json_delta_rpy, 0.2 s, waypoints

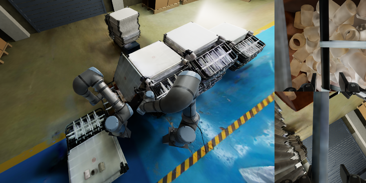R 460 168 678, 70 70 -17, -54 67 51, 49. L 499 531 409, 34 -38 -86, -53 68 -51, 40. Camera -116 -2 1587, 49 14 -86, 15 -99 -8

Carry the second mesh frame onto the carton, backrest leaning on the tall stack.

{"right": {"position": {"x": -45.6, "y": -19.2, "z": 8.0}, "rotation": {"roll": -0.1, "pitch": 0.1, "yaw": 0.1}}, "left": {"position": {"x": -28.9, "y": 56.2, "z": 60.0}, "rotation": {"roll": -0.2, "pitch": 0.6, "yaw": 0.1}}}
